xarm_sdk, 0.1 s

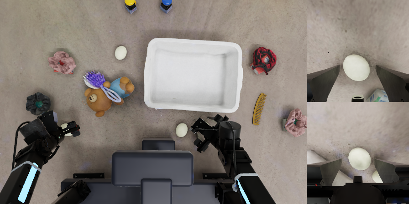R 225 -207 20, 34 23 -91, -78 61 -14, 75. L 206 365 17, 19 3 -98, -35 93 -4, 74. Camera 304 16 853, 2 -1 -100, 1 -100 2
right.set_servo_cartesian([225.2, -207.0, 20.4, -171.4, 22.7, -124.6])
right.set_gripper_position(760)
left.set_servo_cartesian([206.0, 364.8, 16.9, -177.4, 10.7, -158.8])
left.set_gripper_position(751)

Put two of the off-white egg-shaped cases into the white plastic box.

right.set_servo_cartesian([223.9, -207.1, 19.9, -171.4, 22.6, -124.5])
right.set_gripper_position(714)
left.set_servo_cartesian([205.6, 363.8, 16.4, -177.2, 10.7, -158.5])
left.set_gripper_position(709)
